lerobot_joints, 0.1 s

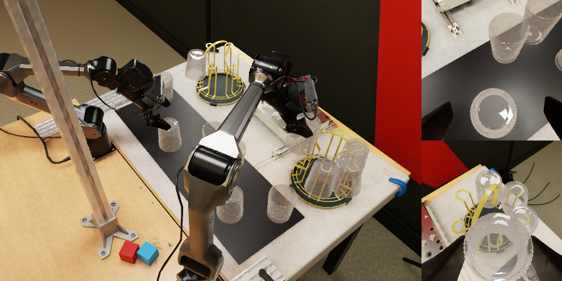R joints 26 95 -95 75 39 59, 408 -206 272, 52 -45 -73, -64 -76 2, 68. L joints -31 40 -26 42 0 0, 197 163 147, 55 -35 -76, -54 -84 0, 99. Camera -220 -611 969, 41 54 -74, 79 -61 0
{"right_j1.pos": 25.9, "right_j2.pos": 94.8, "right_j3.pos": -95.0, "right_j4.pos": 75.3, "right_j5.pos": 39.2, "right_j6.pos": 58.7, "right_grip.pos": 68, "left_j1.pos": -31.1, "left_j2.pos": 40.0, "left_j3.pos": -26.5, "left_j4.pos": 41.6, "left_j5.pos": 0.4, "left_j6.pos": -0.3, "left_grip.pos": 100}

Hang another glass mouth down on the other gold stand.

{"right_j1.pos": 25.4, "right_j2.pos": 94.9, "right_j3.pos": -93.8, "right_j4.pos": 73.5, "right_j5.pos": 39.0, "right_j6.pos": 58.1, "right_grip.pos": 27, "left_j1.pos": -29.3, "left_j2.pos": 39.9, "left_j3.pos": -24.9, "left_j4.pos": 40.3, "left_j5.pos": 1.9, "left_j6.pos": 1.2, "left_grip.pos": 100}
